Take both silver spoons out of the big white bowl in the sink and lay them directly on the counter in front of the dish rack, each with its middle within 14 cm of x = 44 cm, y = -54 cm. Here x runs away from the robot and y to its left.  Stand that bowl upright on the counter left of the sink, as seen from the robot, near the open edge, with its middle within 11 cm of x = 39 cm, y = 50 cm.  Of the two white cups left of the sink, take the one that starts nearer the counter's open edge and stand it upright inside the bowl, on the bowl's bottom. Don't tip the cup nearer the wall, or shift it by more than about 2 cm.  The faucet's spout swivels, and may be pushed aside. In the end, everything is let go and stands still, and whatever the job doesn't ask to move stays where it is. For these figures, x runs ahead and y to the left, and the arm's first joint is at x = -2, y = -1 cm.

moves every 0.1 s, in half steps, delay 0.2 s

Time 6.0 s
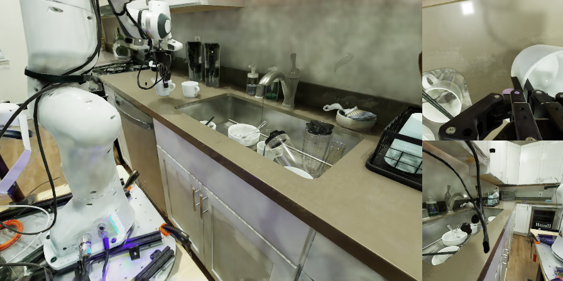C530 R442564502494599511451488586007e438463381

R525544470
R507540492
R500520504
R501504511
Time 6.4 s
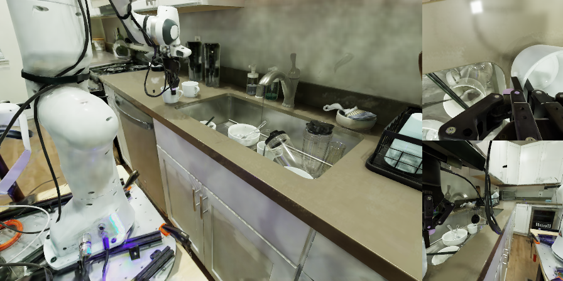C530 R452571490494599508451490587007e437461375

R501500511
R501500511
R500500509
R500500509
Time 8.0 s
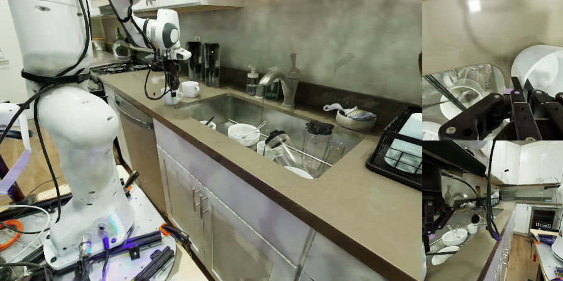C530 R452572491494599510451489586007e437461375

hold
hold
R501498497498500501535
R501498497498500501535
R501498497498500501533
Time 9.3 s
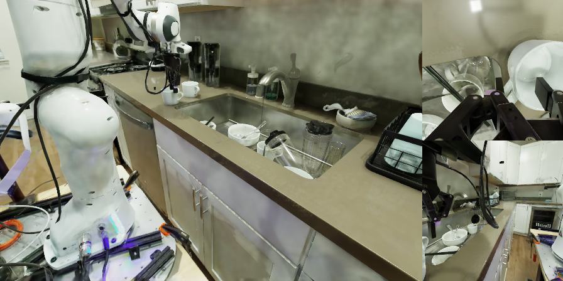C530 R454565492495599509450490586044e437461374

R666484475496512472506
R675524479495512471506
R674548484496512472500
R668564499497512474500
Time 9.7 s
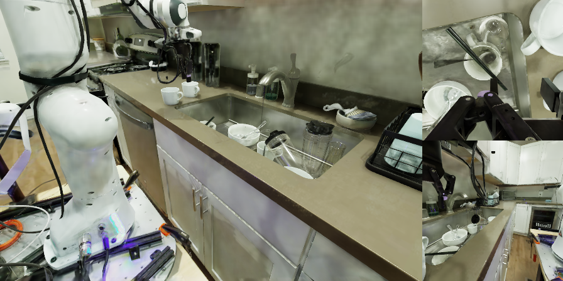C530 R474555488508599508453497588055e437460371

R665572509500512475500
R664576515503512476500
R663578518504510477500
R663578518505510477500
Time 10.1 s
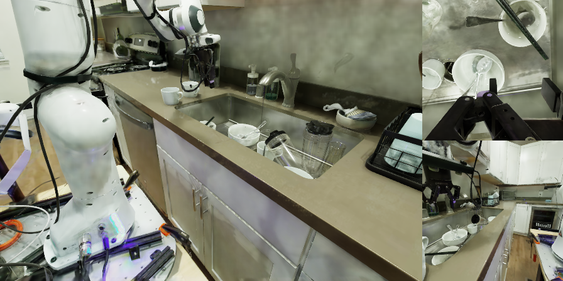C530 R501562484523597502457508590056e444462375

R664578519505510477500
R664578519505510477500
R664580519506508478500
R645572523506508481500
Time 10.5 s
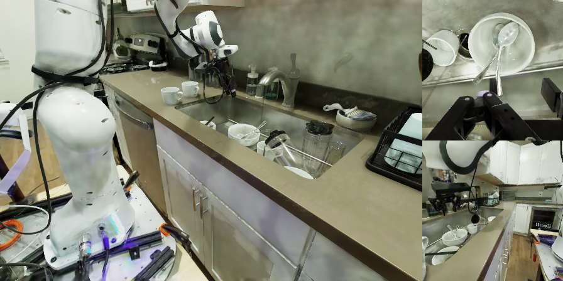C530 R526572482536593499463515592056e454469382

R625564525506506483500
R578544530508504489500
R540526531508502493500
R510512531508500498500
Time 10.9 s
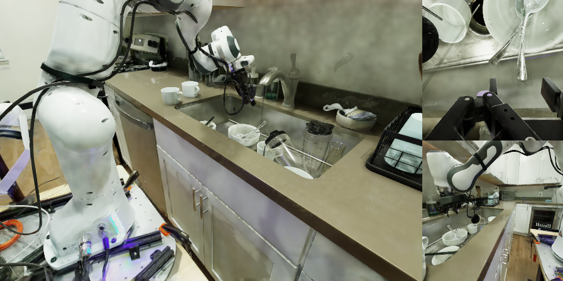C530 R548582480545589496468520593056e463477388

R499504528508500498500
R495504523508500498500
R493506520506500499500
R494508517506500499500
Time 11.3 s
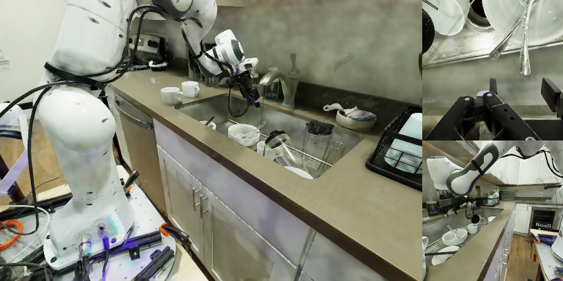C530 R552584482546589497469520593056e465480391

R497508511
R498506505
hold
hold
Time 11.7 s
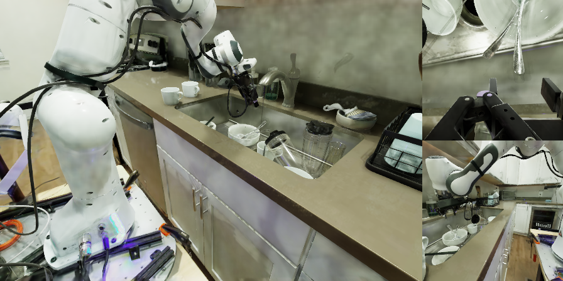C530 R551584485547588499469518593056e465480391

R501498497
R501498497
R501498497
R501498497
R501498497
R501498497
R501498497
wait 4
R504508500502494499500
R508520502504490500500
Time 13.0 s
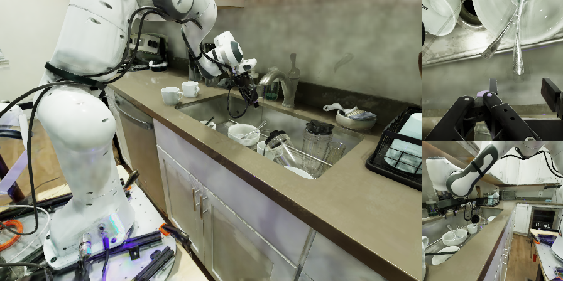C530 R552585485547588499469517593056e465480391

R523554508510476497493
R535586510513464495493
R550620516513456495490
R559642520514454497500
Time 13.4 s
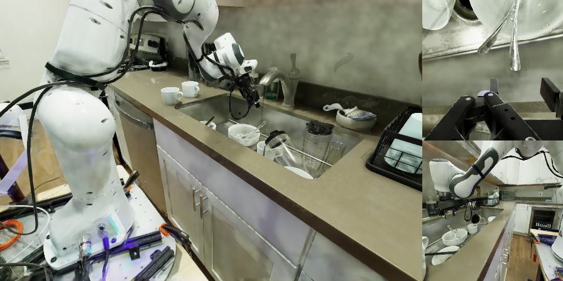C530 R554587486549587506464514592051e467482391

R557634525508466498500
R556618531504480498500
R547582536501490497500
R537554539501494497500
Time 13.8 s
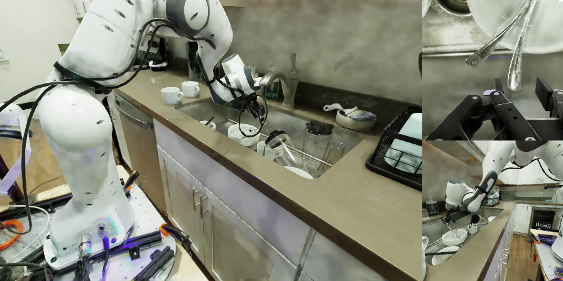C530 R561605486547586521448509585044e475490392

R526528531501494497500
R518512524
R512506518
R508504514
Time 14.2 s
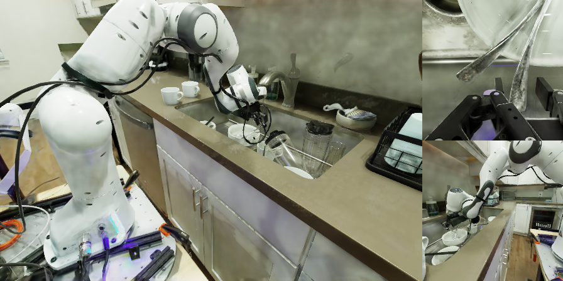C530 R565613489547585522446508584044e479498395

R506506511
R503508510
R503508510499498498460
R502506508500498500460
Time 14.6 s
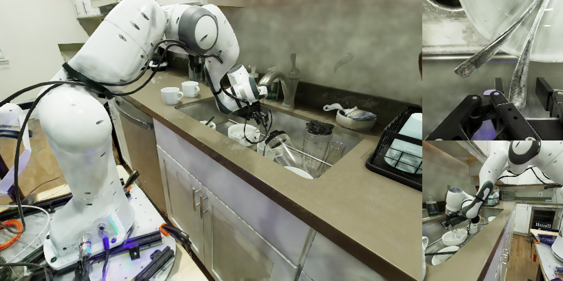C530 R566613490548585523445508583044e480499396

R501502506500500500460
R501500502500500500469
R502498499500502500479
R501498497500502500480
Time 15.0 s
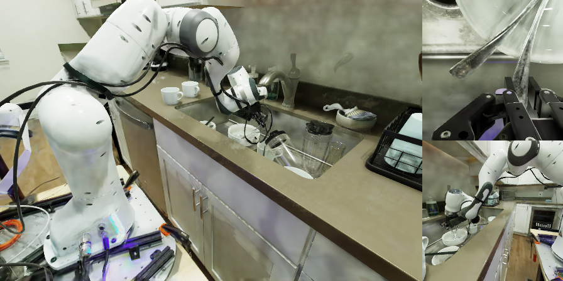C530 R566614492548585523444509582021e480501396

R498482496500502500480
R495464496
R486422492
R478384485
R431364479497504504490
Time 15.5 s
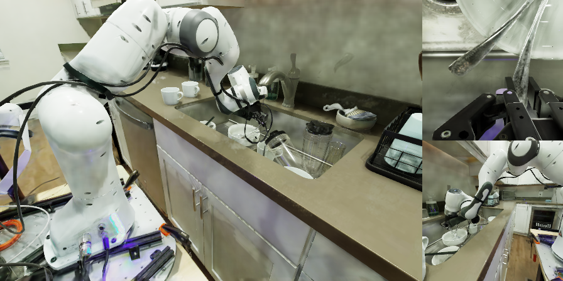C530 R567613492548585524444508583020e480500396

R384362463494510506490
R333376453491514509490
R500500500500500500490
R500500500
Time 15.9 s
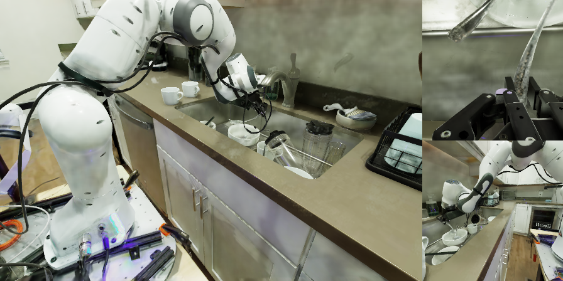C530 R565601495549584526444507583021e477494394

R511504494
R510504492
R505502497
hold
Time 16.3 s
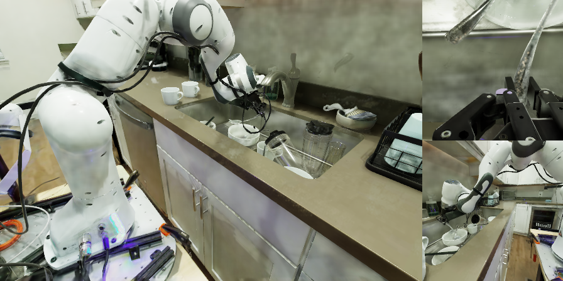C530 R565601495549584525444507583020e477494395

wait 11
R485492497
R470486496
R437470489
R404454480
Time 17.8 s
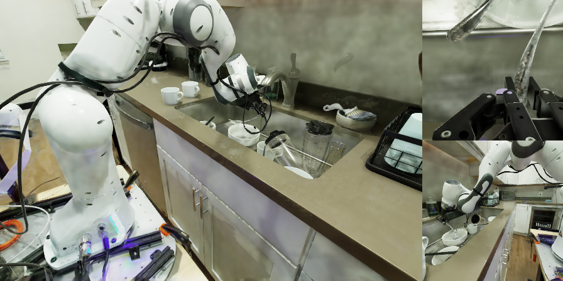C530 R565601495549583526444507583020e477494395

R377428458497508504490
R360404436496514505490
R350384407495522507490
R347374379493526508490
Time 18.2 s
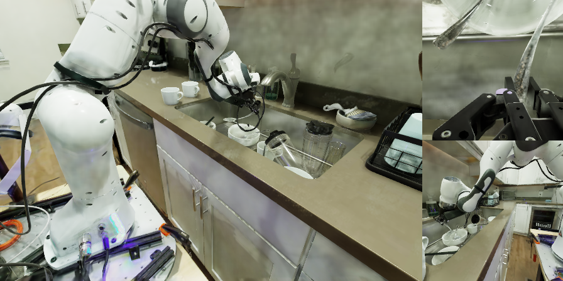C530 R555597497547584528443505582020e472488393

R358380341491536512490
R370390314491542516490
R402414285491550521490
R429432267492554523490
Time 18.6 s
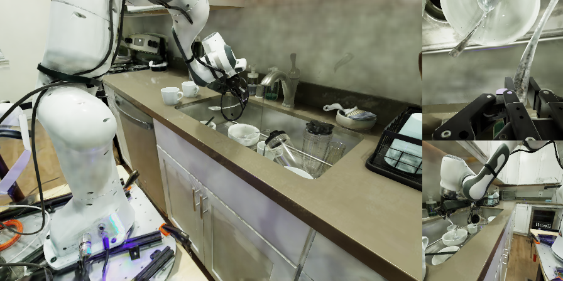C530 R538580488547585523452502588020e458472383

R454450258493556524490
R470460259493556524490
R486468263493552524490
R497470271493550524490
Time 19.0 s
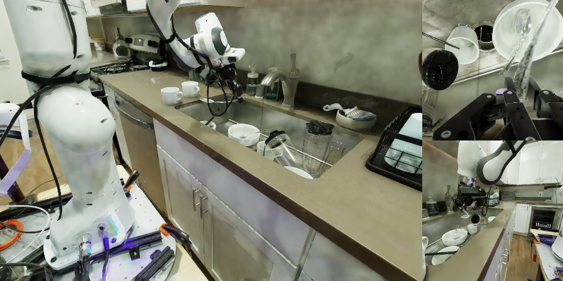C530 R531570460541591510476500597020e444460367

R514476280494544522490
R525478288494538519490
R540484300495530516490
R551488307496522514490
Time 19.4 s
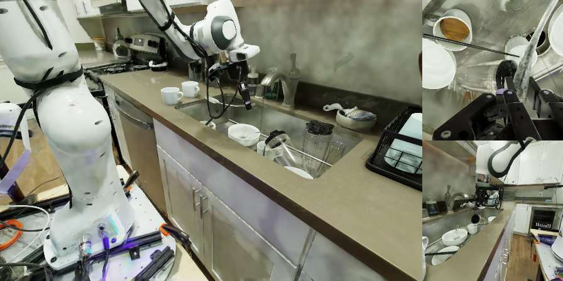C530 R536566428533595499502500600020e436456355

R563494319496518514490
R572498328498514513490
R581500337498514513490
R595500345498512513490
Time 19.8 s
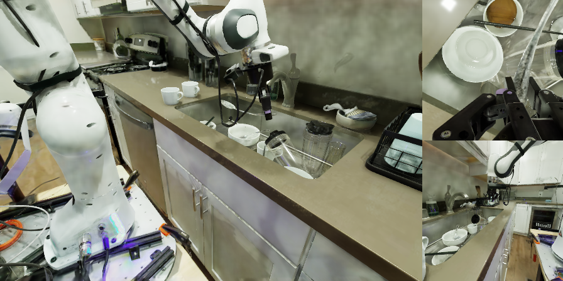C530 R547565403528596495513502599020e435456350

R605504351498512513490
R611508354496512514490
R616510354496512514490
R620510356496512514490
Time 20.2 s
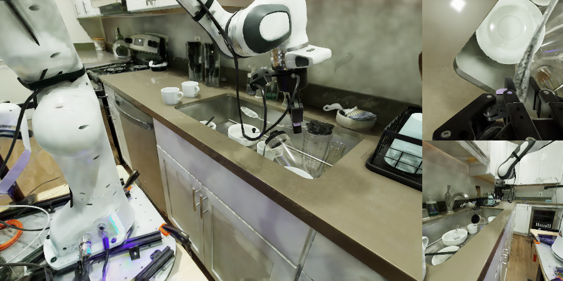C530 R563564374525597493521501598020e441457349

R620510356496512514490
R622510357497512515490
R622514357497512515490
R625516358497512515490
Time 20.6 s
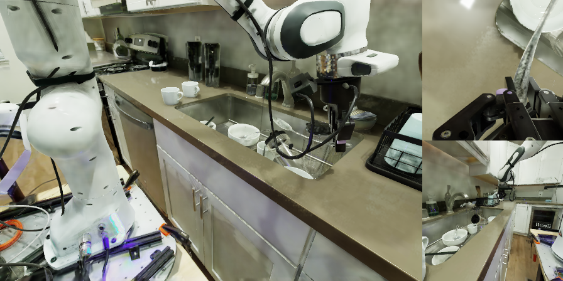C530 R578564354523597491527502596020e452459351

R618538371499512514490
R612558384499510514490
R587578418500506512490
R566592445501502511490
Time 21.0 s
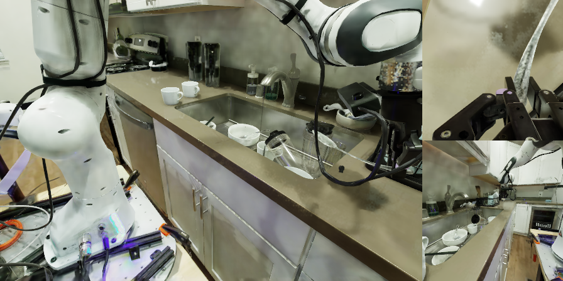C530 R597566328518598488534505594020e470469351

R540578478502500508490
R526558497502500508490
R517528506
R511508512
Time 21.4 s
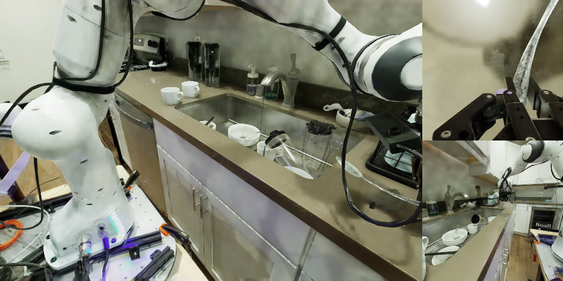C530 R605577318515598487536507593020e483478350

R506500511
R501498511
R499500510
R497500511505500502490
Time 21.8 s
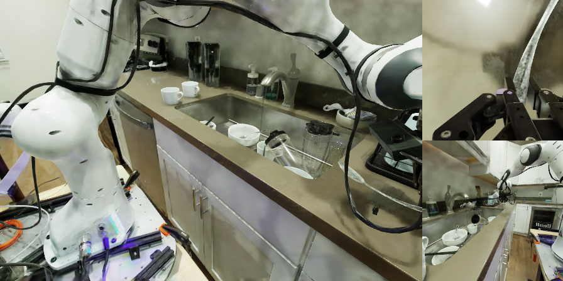C530 R607581317514598486536508593020e486481350

R496502509
R494502506
R495500503
R496498502
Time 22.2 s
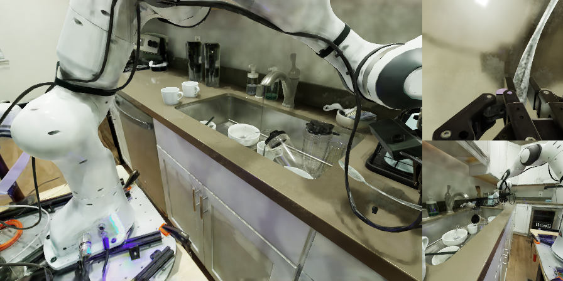C530 R608581318514598487536507593020e486481350

hold
hold
hold
hold
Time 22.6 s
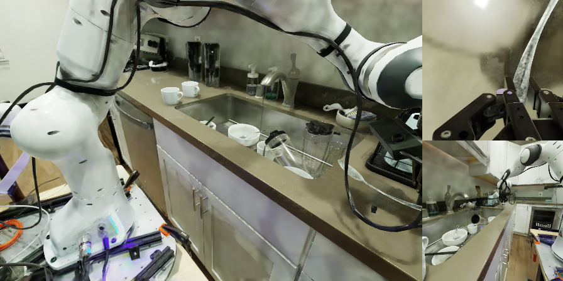C530 R607581318513598488536506593020e486482350

R498506501
R498512501
R498512501500500500522
R497510499500500500522
R499508498500500500522
R499506498500500500514
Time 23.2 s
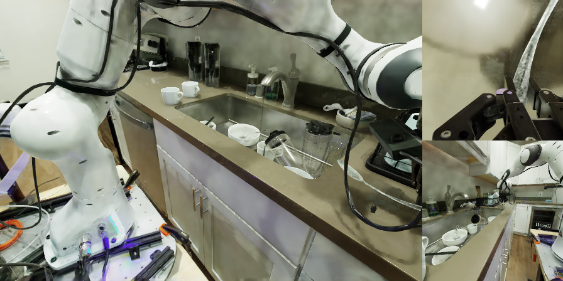C530 R607581319513598488536506593024e486482350

R497492499
R495478503
R485438515
R474400528
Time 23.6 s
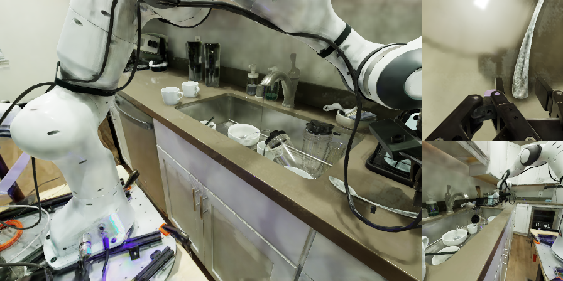C530 R607582319513598488536506593042e486481350

R438396571498498496500
R405408605497498495500
R373448634494498494500
R348480648495500491500
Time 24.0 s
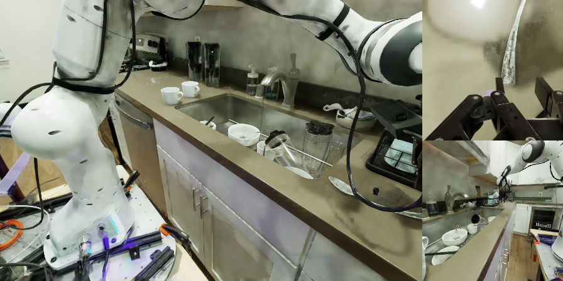C530 R606571324515598490534505594042e481477351

R342500649495500487505
R340508645497498486505
R339510643498498485505
R344506643500498484500
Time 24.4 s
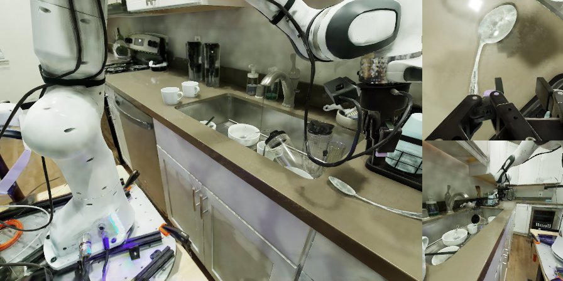C530 R590566346517598488532506595046e465466354

R346504644499498482500
R349502645501496481500
R352502646501496481500
R354502645501496481500
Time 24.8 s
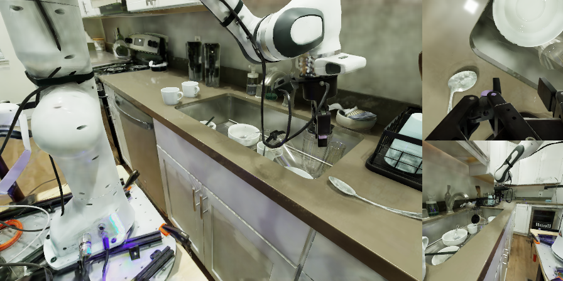C530 R571567369521597486530507595049e450459353

R360504643501496481505
R365506645502496483505
R383514652504496482505
R397520657504496482500
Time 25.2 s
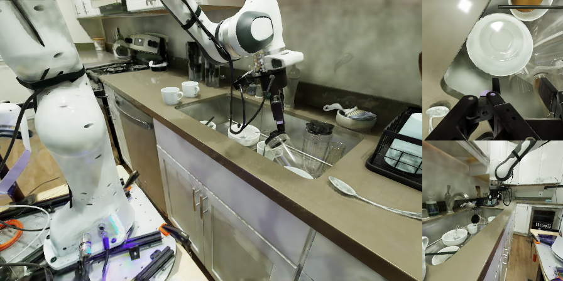C530 R552568392527595485528507596052e439456351

R426532664502496483500
R449542672502496483500
R484556678501498486500
R515566684501498486500
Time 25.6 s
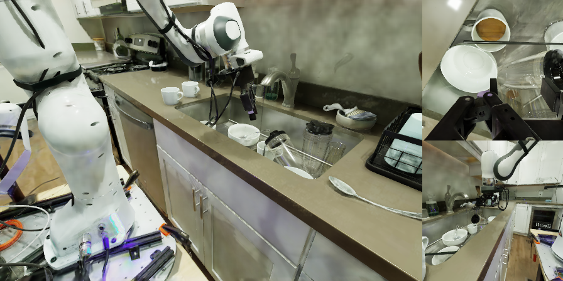C530 R536569417534593486525505597055e436456354

R548578686500500488500
R570586685499500489500
R584590682498500492500
R592592680497500490500
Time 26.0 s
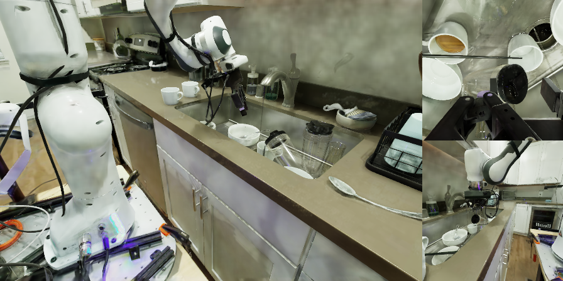C530 R535576442540591488523503597055e445460367

R585582663497500490500
R577572647497500490500
R554550603497502490500
R537530562498502492500
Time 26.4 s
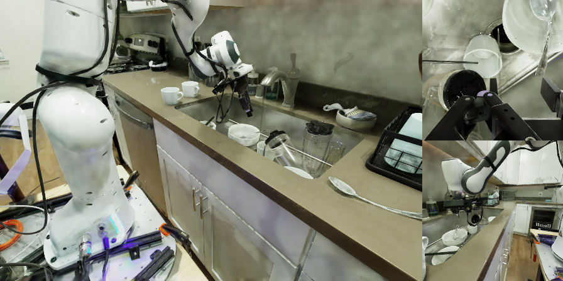C530 R545587465541590488521503598055e460472383

R522512531500502491500
R513502516500502491500
R507498508498502492500
R505500504498500492500
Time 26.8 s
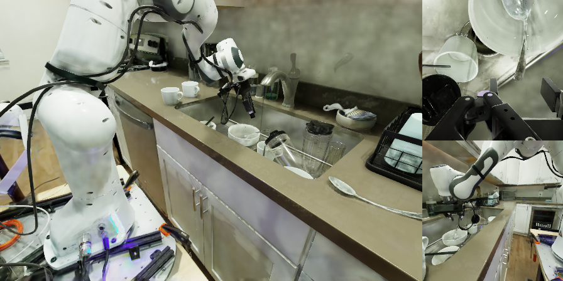C530 R550593474542590488521503598055e466481391

R502504504499500494500
R499506503
R499506503
hold
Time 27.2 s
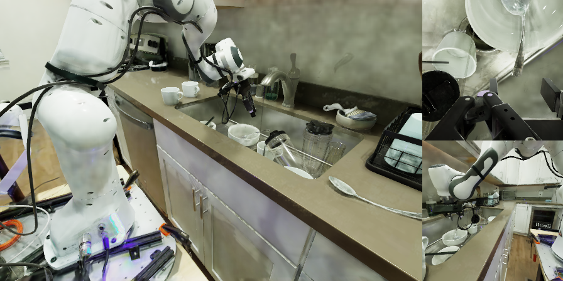C530 R551592475544589487522503598055e465481392

hold
hold
hold
hold
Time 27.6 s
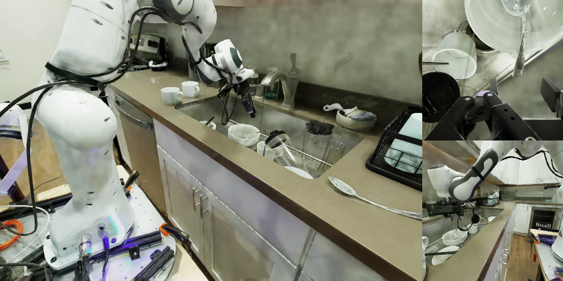C530 R551593475545588487522503597055e465482393

hold
R509512504503500494500
R520526507504502486500
R545564512509506467489
R565598514515510453489
R575618511514508463492
R576624506509504479500
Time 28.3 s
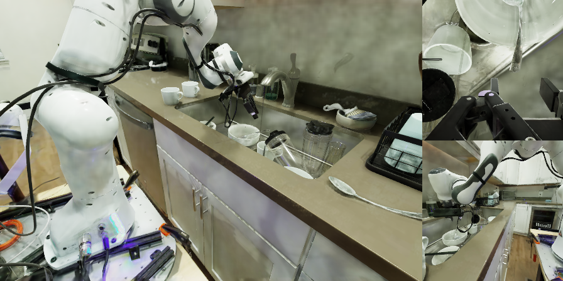C530 R556596476554583488524498597049e466484395

R567594506505502493500
R562562509
R541530512
R523512513
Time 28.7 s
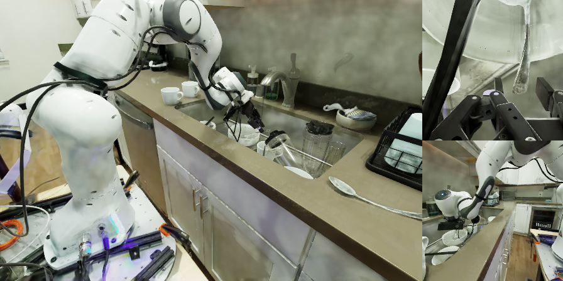C530 R565613475563577489526493596044e469495403

R512502509
R507500508
R505502504
R503504501
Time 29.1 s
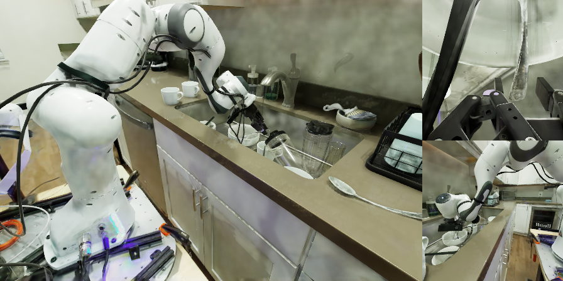C530 R568615476564576489526492596044e471499404

R502504499503500501460
R502504499501500502460
R500502500500500500460
R498500501500500500469
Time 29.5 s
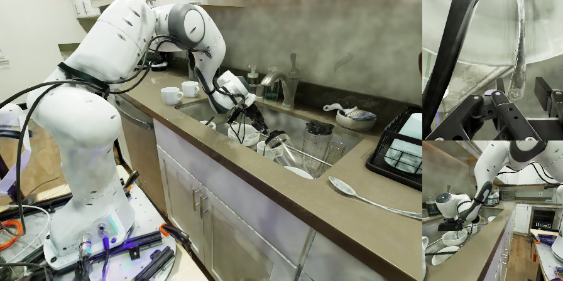C530 R569615476564576490526491596041e471499404

R496498502500500500479
R496498502500500500481
R495484503500500500481
R494468501500500500481
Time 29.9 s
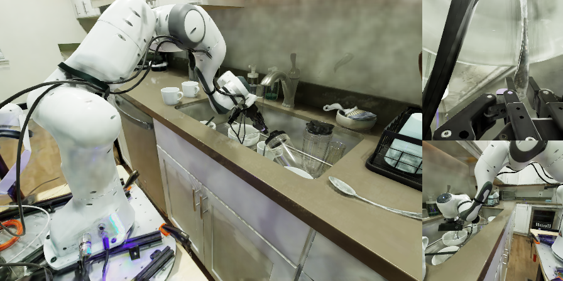C530 R569615476564576490526491596020e471499404

R488428500
R482392496
R446368482499502503490
R410360461496506505490
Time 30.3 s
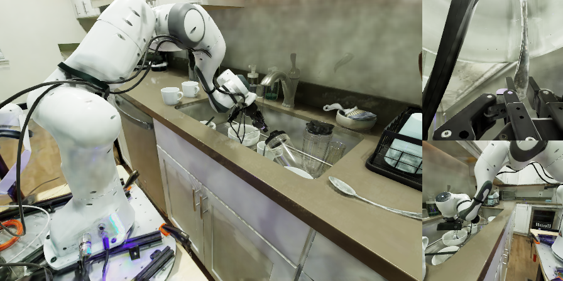C530 R569612478565576492525489596020e470497403

R360372436494508510490
R322384418494510510490
R302394401495512512490
R296398386495516512490
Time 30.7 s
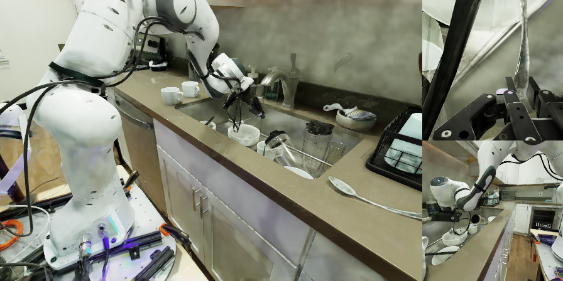C530 R561594480565576494526486596020e464486398

R318402352499522514490
R343404324502528517490
R391416290504534520490
R430428269508540523490
